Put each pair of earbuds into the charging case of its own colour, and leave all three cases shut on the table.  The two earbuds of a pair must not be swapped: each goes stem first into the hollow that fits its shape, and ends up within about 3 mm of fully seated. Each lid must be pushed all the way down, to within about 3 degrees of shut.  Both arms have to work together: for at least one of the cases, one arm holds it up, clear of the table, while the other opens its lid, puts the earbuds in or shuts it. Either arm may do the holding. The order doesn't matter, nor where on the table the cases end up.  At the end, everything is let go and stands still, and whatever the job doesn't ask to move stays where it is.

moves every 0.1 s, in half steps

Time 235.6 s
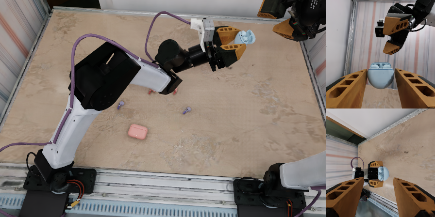C561 R562594362451570552578561492059 L553608364589455509504488401049

R495512530506496504500 L509470505496494495500
R494518528504496505500 L510470503496494495500
R494516528504496505500 L509472501498496494500
R492518529504496505500 L509472501498496494500
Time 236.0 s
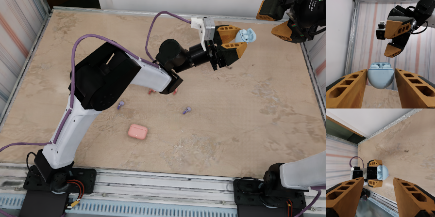C561 R562595362450571551578562491059 L554607365588455510505487401049

R490518528503494503500 L506474500
R490516528505494502500 L502482499
R492514529505494502500 L500488500
R491514527505494502500 L497488499
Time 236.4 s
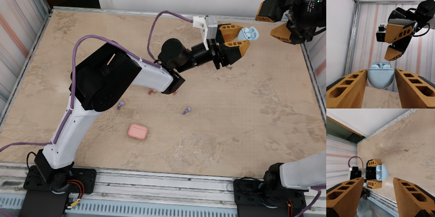C561 R562597362450571550578562490059 L555606365588454512506486401049

R491512527505494502500 L497486497
R491510527508494503500 L496486495
R493510526508494503500 L496486495
R491510527508494503500 L496486495
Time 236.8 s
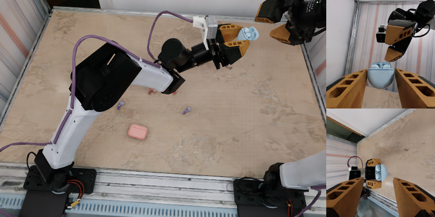C561 R562598362450571549578562489059 L555606365588454513506485401049

R491504527508496503500 L496486495
R493502526509496501500 L496486495
R496500521507496501500 L499488496
R496498512506496500500 L499494496
